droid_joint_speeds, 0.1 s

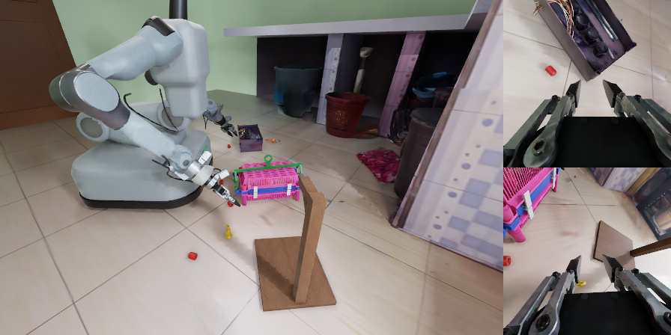R joints -104 27 -3 110 25 -6 42, 249 -364 143, 74 -11 -67, 32 -81 49, 41. L joints 121 -72 -36 -119 -71 -7 -39, 165 409 141, 47 40 -79, 85 -45 28, 41. Camera 328 -1060 712, -2 87 -49, 100 3 0

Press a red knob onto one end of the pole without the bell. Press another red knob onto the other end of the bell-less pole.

[-0.72, 0.00, 0.44, -0.13, 0.69, 0.83, -0.10, 0.59, -0.35, -0.23, -0.15, 0.03, -0.28, 0.02, -0.86, 0.59]
